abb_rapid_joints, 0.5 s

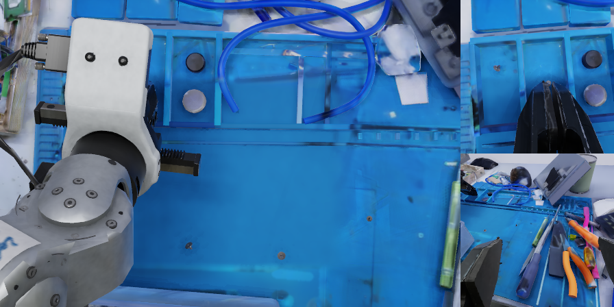R joints 43 -7 -21 -36 22 4 40, 168 -209 134, 92 27 -28, 26 -96 -4, 80. L joints -59 20 -35 43 -62 45 29, 406 84 17, 57 -6 -82, -9 -100 1, 3. Camera 352 4 497, 1 2 -100, 3 -100 -2
T_ROB_R: MoveAbsJ [43.1,-6.8,-21.4,-35.8,21.5,4.1,39.5], vmax, fine, tool0;
T_ROB_R: g_MoveTo 79.8;
T_ROB_L: MoveAbsJ [-58.9,20.2,-35.1,43.0,-62.1,45.1,29.2], vmax, fine, tool0;
T_ROB_L: g_MoveTo 2.9;

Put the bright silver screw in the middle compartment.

T_ROB_L: MoveAbsJ [-60.7,18.8,-36.6,48.0,-59.8,42.2,26.4], vmax, fine, tool0;
T_ROB_L: g_MoveTo 13.0;
